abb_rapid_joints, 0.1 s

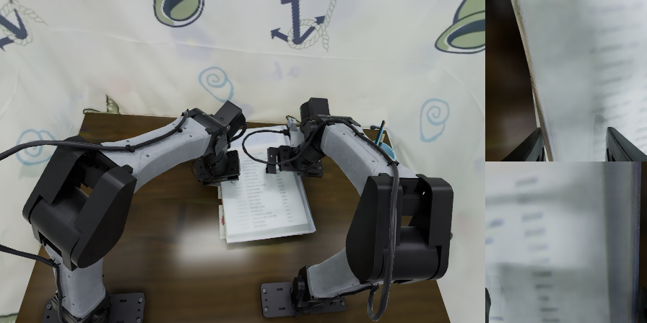R joints -3 94 61 -49 -8 0, 310 -220 64, 14 14 -98, -3 -99 -14, 98. L joints -39 114 83 -50 14 -41, 287 -57 55, -4 -28 -96, 2 -96 28, 41. Camera -3 -5 706, 47 -14 -87, -7 -99 12
T_ROB_R: MoveAbsJ [-2.6,94.4,61.2,-49.4,-8.4,0.1], vmax, fine, tool0;
T_ROB_R: g_MoveTo 98.2;
T_ROB_L: MoveAbsJ [-39.1,113.8,82.7,-50.1,14.1,-41.1], vmax, fine, tool0;
T_ROB_L: g_MoveTo 41.1;

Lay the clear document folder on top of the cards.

T_ROB_R: MoveAbsJ [-2.7,94.7,59.5,-49.3,-13.8,-1.5], vmax, fine, tool0;
T_ROB_L: MoveAbsJ [-39.7,114.1,84.9,-48.0,15.1,-42.0], vmax, fine, tool0;
T_ROB_L: g_MoveTo 40.4;
